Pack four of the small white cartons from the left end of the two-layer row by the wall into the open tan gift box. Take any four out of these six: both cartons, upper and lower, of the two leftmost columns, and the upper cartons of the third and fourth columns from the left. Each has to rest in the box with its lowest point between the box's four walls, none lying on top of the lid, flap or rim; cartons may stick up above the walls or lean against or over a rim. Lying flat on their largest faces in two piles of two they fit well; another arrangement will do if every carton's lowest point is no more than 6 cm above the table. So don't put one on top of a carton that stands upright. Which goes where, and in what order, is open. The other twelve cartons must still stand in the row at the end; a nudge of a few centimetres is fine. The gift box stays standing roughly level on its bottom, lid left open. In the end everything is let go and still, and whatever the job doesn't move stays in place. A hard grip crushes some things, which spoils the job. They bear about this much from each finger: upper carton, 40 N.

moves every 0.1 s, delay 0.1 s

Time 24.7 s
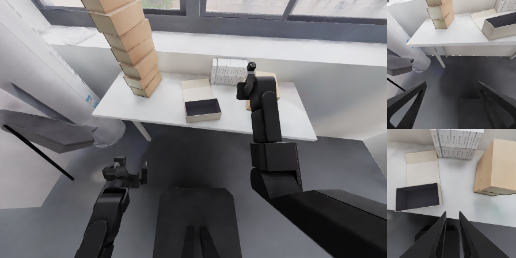C560 R557607359501581559600500499024e569603260 L436628285490556582599516501099e432589169

B520507498
B520507497
B520507497
B519507497
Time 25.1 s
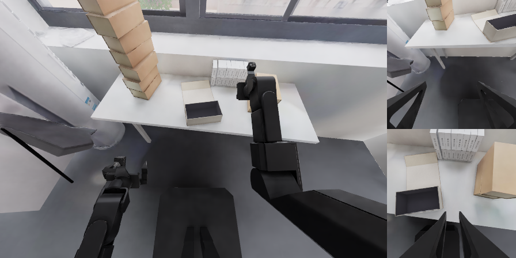C560 R557607359501581559600500499024e569603260 L436628285490556582599516501099e432589169

B519507497
B519507497
B520507497
B520507497
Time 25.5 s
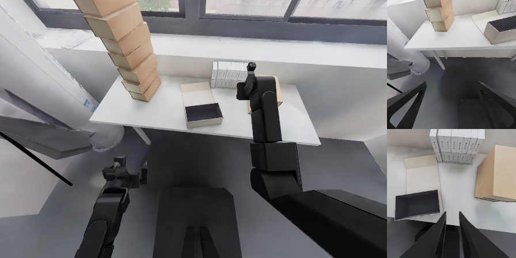C560 R557607359501581559600500499024e569603260 L436628285490556582599516501099e432589169

B520507497
B520507498
B520507497
B520507497
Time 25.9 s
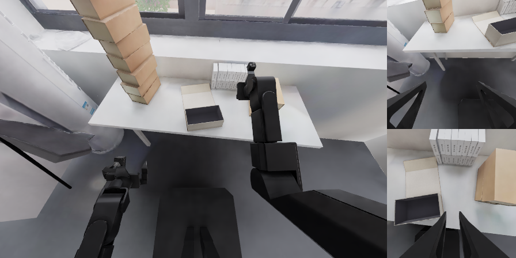C560 R557607359501581559600500499024e569603260 L436628285490556582599516501099e432589169

B520507497
B520507497
B520507497
B519507497
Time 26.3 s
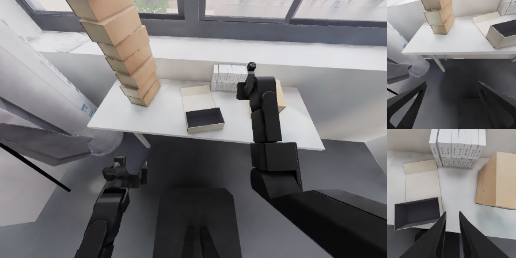C560 R557607359501581559600500499024e569603260 L436628285490556582599516501099e432589169

B519507497
B519507497
B520507497
B520507497
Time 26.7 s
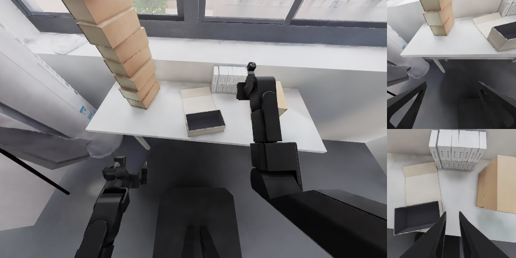C560 R557607359501581559600500499024e569603260 L436628285490556582599516501099e432589169

B520507498
B520507498
B520507497
B520507497
